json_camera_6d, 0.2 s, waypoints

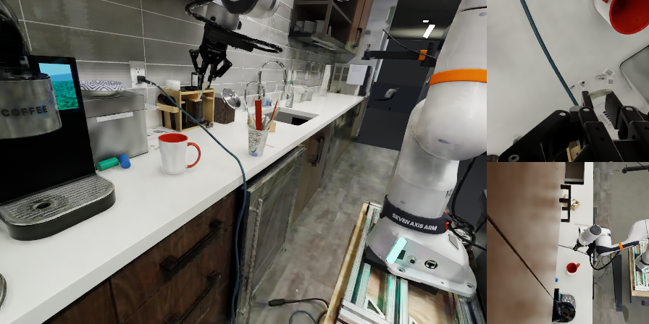R -123 -255 755, -33 77 54, -88 -4 -47, 20. Camera 554, 9 -91 -40
{"arm": {"position": [-0.123, -0.255, 0.755], "rotation": [0.341, 0.635, -0.693, -0.881, -0.043, -0.472], "gripper": 0.020}}

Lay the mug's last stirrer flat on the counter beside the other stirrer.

{"arm": {"position": [-0.107, -0.283, 0.783], "rotation": [0.439, 0.686, -0.581, -0.792, -0.011, -0.611], "gripper": 0.000}}
